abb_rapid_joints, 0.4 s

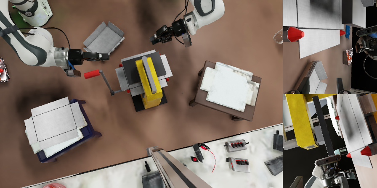R joints 5 13 16 -135 115 113 -49, 488 -123 257, 20 98 -6, -28 0 -96, 51. L joints -14 8 -13 -140 -105 125 58, 430 122 203, 9 -94 -33, 1 -33 94, 39. Camera 872 -43 1078, -20 5 -98, 23 97 0
T_ROB_R: MoveAbsJ [5.0,12.9,15.8,-135.5,115.3,112.6,-49.1], vmax, fine, tool0;
T_ROB_R: g_MoveTo 51.3;
T_ROB_L: MoveAbsJ [-13.8,8.2,-13.0,-139.5,-105.5,124.8,58.3], vmax, fine, tool0;
T_ROB_L: g_MoveTo 39.0;

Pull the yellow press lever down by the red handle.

T_ROB_R: MoveAbsJ [1.0,0.1,12.1,-132.2,100.5,115.3,-15.3], vmax, fine, tool0;
T_ROB_R: g_MoveTo 51.6;
T_ROB_L: MoveAbsJ [-12.4,16.0,-8.4,-114.1,-53.1,115.6,12.7], vmax, fine, tool0;
T_ROB_L: g_MoveTo 23.6;
